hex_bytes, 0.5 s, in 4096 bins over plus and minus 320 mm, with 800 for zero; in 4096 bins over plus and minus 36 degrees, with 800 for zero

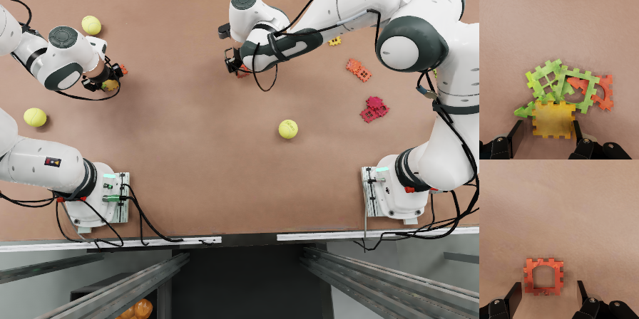R 17 1030 591, 2 100 -1, 90 -1 44, 68. L -493 1036 529, -7 99 11, 86 1 52, 61. Camera 1052, 0 97 22, 100 0 0

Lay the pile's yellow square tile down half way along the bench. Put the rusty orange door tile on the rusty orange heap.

8027FF80B8008008003AA7FC7FE80C80080080051C
